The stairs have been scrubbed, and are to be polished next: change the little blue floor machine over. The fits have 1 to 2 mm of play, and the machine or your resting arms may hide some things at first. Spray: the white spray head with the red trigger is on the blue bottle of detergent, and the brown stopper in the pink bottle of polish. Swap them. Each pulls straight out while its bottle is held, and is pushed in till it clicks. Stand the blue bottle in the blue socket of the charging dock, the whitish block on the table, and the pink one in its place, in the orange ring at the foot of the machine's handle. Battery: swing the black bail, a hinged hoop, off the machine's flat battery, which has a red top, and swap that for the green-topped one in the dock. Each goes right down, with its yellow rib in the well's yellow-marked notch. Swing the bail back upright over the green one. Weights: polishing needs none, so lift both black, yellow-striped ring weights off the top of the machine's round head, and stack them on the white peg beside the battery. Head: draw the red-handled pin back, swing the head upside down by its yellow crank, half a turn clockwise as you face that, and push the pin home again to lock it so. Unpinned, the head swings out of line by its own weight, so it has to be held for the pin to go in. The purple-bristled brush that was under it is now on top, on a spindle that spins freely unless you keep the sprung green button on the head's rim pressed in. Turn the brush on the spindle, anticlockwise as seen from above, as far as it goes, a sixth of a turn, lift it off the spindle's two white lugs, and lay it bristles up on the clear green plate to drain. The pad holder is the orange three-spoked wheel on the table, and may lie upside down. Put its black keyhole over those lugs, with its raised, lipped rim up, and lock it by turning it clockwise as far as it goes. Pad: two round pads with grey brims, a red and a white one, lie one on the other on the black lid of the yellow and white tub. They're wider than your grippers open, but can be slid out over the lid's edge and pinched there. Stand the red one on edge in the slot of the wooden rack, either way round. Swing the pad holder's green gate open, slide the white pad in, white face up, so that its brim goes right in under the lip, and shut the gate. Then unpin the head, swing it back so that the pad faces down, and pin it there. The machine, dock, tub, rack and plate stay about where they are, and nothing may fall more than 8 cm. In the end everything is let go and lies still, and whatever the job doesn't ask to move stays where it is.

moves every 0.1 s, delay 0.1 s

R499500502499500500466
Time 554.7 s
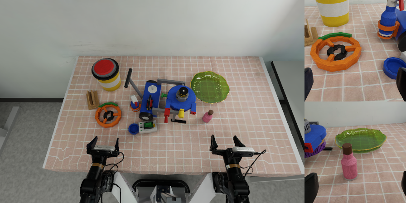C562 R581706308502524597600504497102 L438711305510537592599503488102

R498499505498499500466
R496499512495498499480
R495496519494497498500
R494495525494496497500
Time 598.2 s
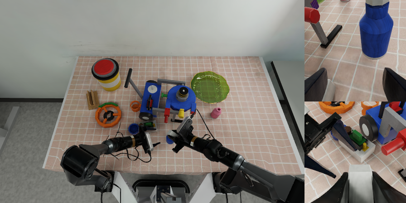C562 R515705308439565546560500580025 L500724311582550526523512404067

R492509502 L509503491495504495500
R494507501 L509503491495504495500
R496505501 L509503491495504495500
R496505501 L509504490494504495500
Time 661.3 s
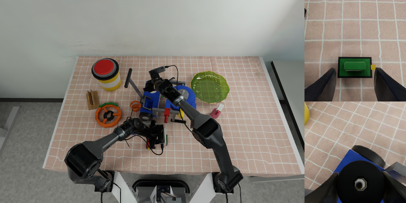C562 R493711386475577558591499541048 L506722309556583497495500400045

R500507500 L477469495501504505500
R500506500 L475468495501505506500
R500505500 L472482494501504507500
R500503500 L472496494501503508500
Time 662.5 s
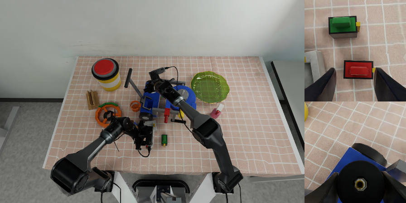C562 R493713386475577558591499541048 L488717306542590494488499401045

L492503499501501502500
L493502499
L495500500
L496499500
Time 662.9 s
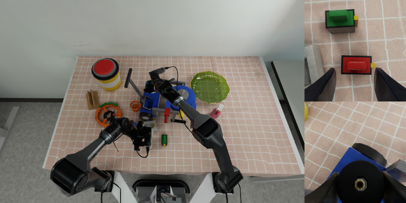C562 R493713386475577558591499541048 L486719305541591493488498401045

L497498500
L498498500
L498498501
L498498500
L498498500
hold
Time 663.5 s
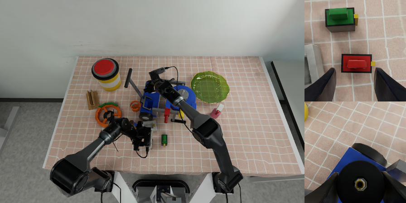C562 R493713386475577558591499541048 L486718305541591494488499401045

hold
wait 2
R500503500 L502504499
R500505500 L504507499
R500512500 L508516499
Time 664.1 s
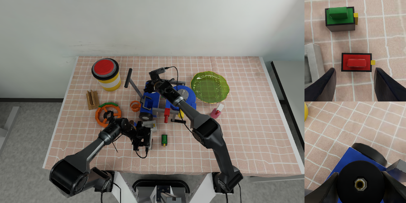C562 R493713386475577558591499541048 L485719305540591494487499401045

R500517500 L512524499500501500500
R500517500 L514526498
R500515500 L513523498
R500508500 L509514500
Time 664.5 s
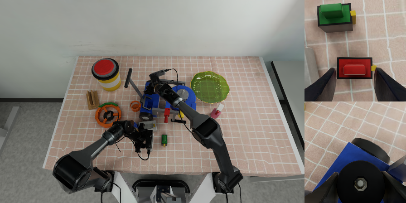C562 R493719386475577558591498541048 L488726304540592494486500401045

R500502500 L506507500
R501502500 L504503500
R501502500 L504503499
R501502500499500501520 L504503499
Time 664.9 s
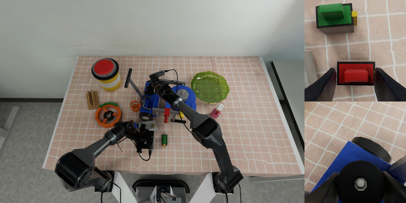C562 R493719386475577559591499541048 L489727305540591495486501401045

R501502500499500501520 L504503499
R501502500499500500517 L503502500
R502509496497500498500 L501502500
R503514495496500497500
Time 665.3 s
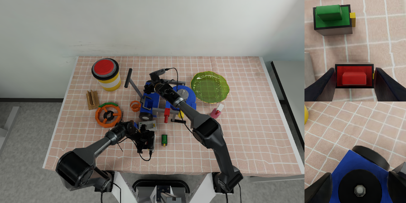C562 R492715388472574561591500541067 L489727304540591494486499401045

R503513495496500497500
R503513495496500497500
R502511496496500498500 L500500500500501500460
R501509497 L500500500500501500460
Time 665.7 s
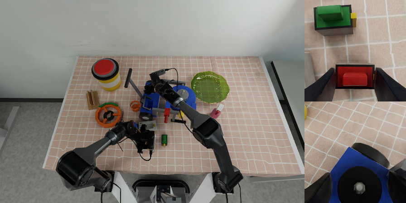C562 R493717387473575560591500541067 L490728304540591494486499401038

R500506499 L500500500500500500470
R500502500 L500500500500500500474
L500500500500500500474
L500500500500500500474
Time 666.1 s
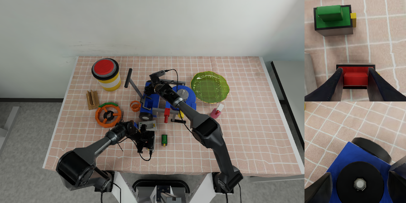C562 R493719386474577558591500541067 L490728304540591494486500401028

R501495497
R503491493
R506479485 L500495500
R509466480 L500489501
R506468484 L501490501
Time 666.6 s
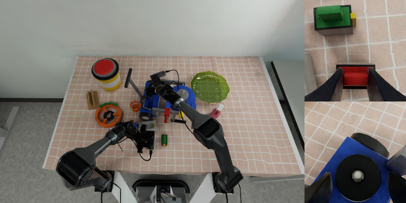C562 R495717384474578557591499541067 L490728304540591494486500401028

R509459482 L500478501500498500490
R513453479501501500500 L499467500500495500490
R518445473500502500500 L497460499500489501490
R520440470 L494459498499484503490
